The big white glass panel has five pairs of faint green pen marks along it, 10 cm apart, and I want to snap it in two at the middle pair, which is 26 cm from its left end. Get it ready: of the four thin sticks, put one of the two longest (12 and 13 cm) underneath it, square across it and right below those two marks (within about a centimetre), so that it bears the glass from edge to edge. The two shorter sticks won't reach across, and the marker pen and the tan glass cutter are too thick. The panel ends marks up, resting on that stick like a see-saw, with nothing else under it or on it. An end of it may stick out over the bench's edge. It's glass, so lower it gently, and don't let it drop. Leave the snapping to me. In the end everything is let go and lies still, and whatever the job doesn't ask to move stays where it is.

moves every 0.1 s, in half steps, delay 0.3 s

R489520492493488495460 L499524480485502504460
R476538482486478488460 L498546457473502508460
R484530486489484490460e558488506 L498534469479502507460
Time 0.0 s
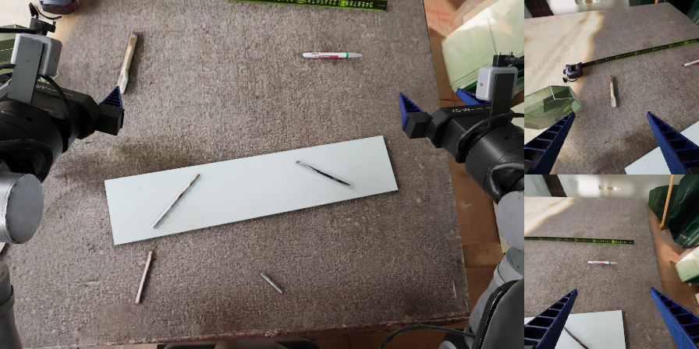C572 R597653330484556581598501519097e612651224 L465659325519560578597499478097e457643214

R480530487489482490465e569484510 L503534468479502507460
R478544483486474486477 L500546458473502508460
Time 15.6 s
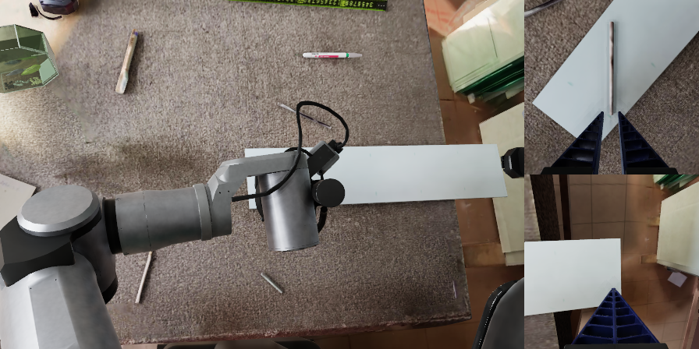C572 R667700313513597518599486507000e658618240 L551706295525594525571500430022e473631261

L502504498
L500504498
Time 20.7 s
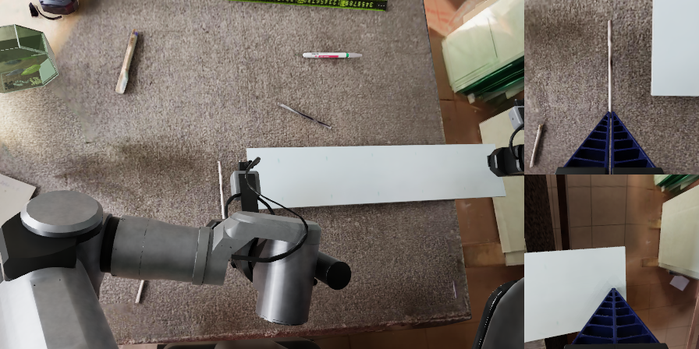C572 R667708316513597520599485507000e654622243 L522705279482593533598515510005e471630262

R496522485
R496522485 Le507480521
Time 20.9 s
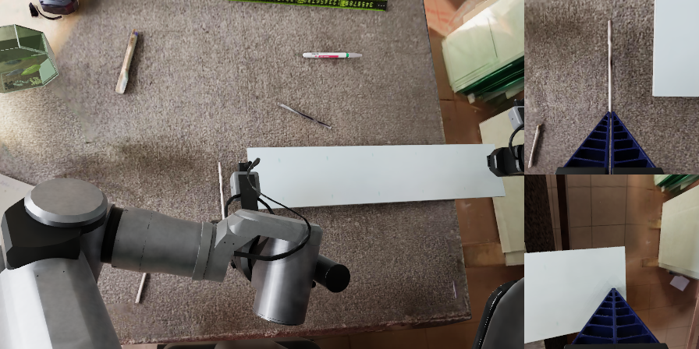C572 R667709316513597520599485507000e653622243 L522705280482592534598515510005e471629263

R496522485 Le508474525
R496520485 L497498506
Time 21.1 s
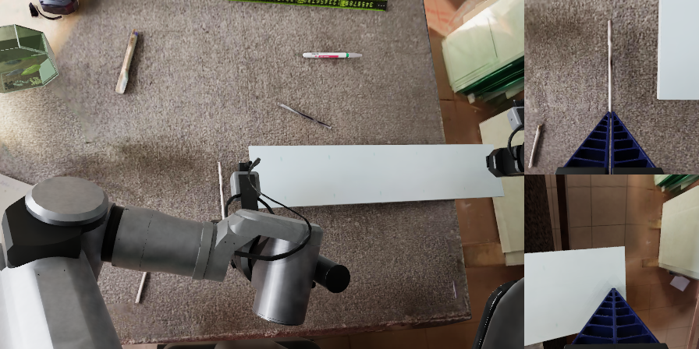C572 R667709316513597520599485507000e653622243 L522705280482592534598515510005e472628263

R496520485
R496518485
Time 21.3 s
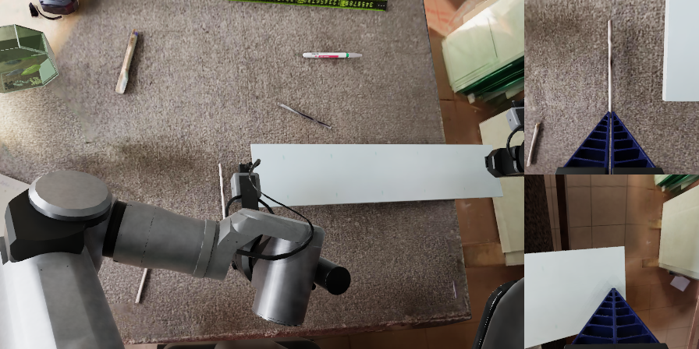C572 R667710316513597520599485507000e653623244 L523705279482593534598515510005e472626265

R494516485 Le505490511
R494514485 Le505490511
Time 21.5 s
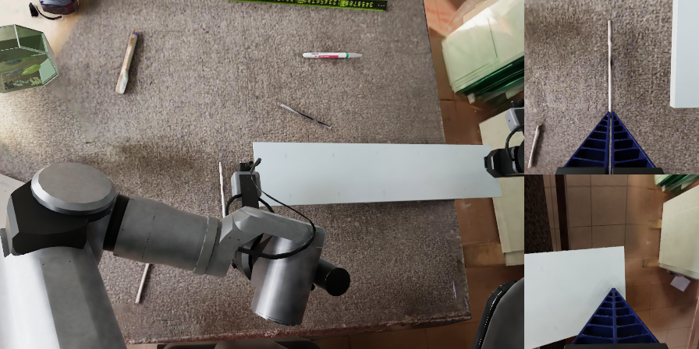C572 R667711316513597520599485507000e653623244 L522705280482592534598515510005e472625266

R494514485
R494514485
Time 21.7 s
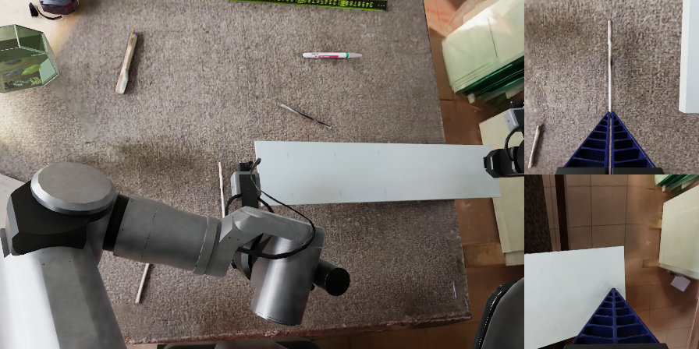C572 R667711316513597520599485507000e652623244 L522705279482593533598515510005e473625266

R494514485
R494514485
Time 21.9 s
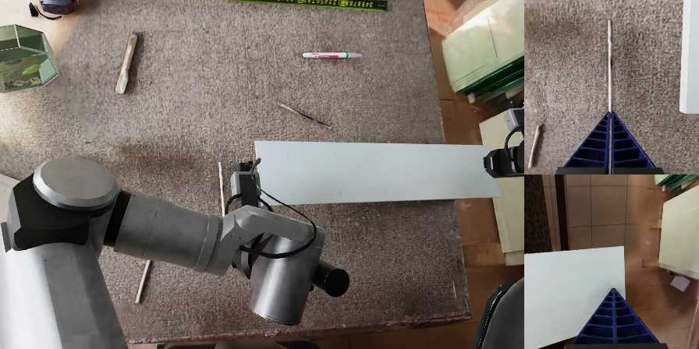C572 R667711316513597520599485507000e652623244 L522705280482592534598515510005e473624267

R494514485
R494514485
R494514485
R494514485
R494514485
R494514485
R494514485 L528500504501500492496
R494514485 L556502506503500482496
R494514485 L574500509503500476496
R494514485 L574502509501498476496
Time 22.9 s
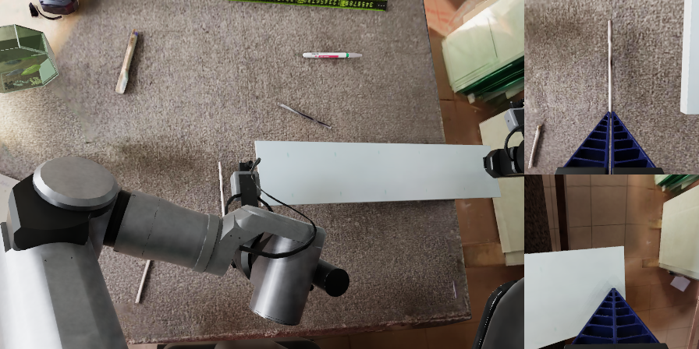C572 R667711316513597520599485507000e652623244 L526705280486593534599512510005e473624267

R494514485 L568502508501498478496
R494514485 L568502508503500478496
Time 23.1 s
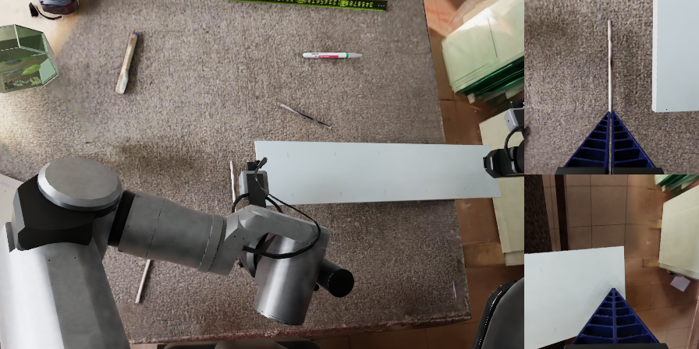C572 R667711316513597520599485507000e652623244 L531705281492593535599505510005e474625267

R494514485 L572502508503500476496
R494514485 L574500509501498476496
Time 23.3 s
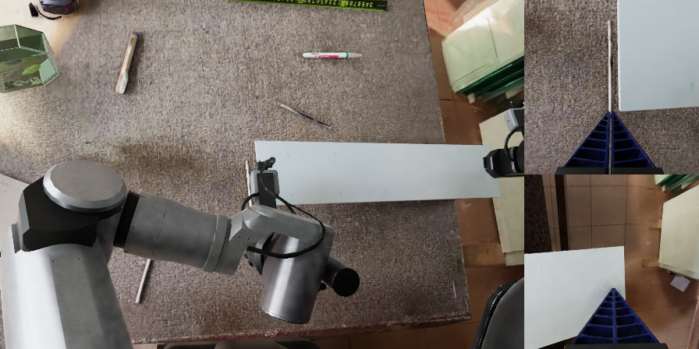C572 R667711316513597520599485507000e652623244 L540705282501593536599495510005e476626266

R494514485 L574500509501498476496
R494514485 L576500509504500474496
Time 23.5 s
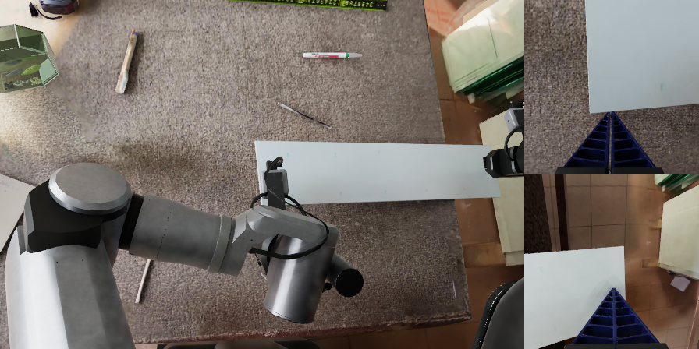C572 R667711316513597520599485507000e652623244 L546706282508593537599488510005e477627266

R494514485 L574502507503500476496
R494514485 L572502506501498476496
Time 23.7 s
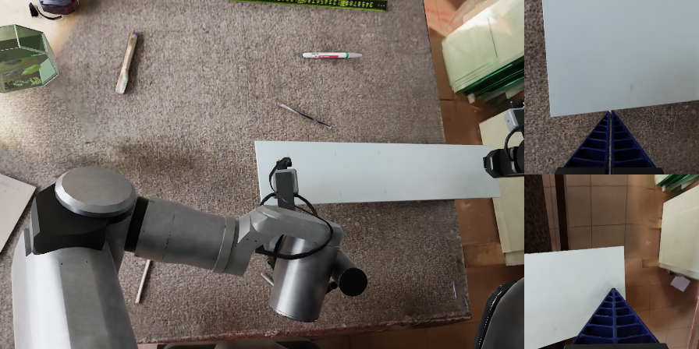C572 R667711316513597520599485507000e652623244 L554705283515591537597480510005e478629265

R494514485 L574502509501498476496e516530474
R494514485 L571502510501498476496e518532470
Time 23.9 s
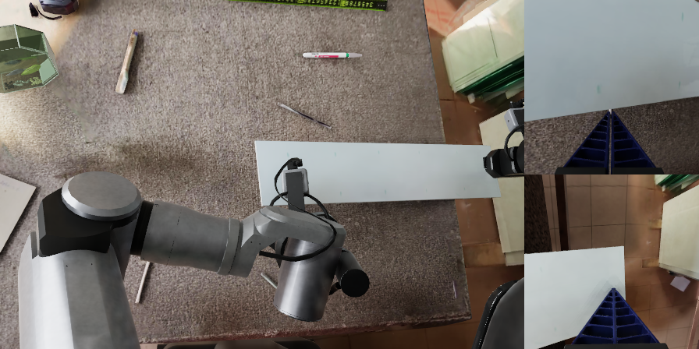C572 R667711316513597520599485507000e652623244 L561706284524589539595471509005e480630264

R494514485 L572502506501498476496
R494514485 L572502508503498476496
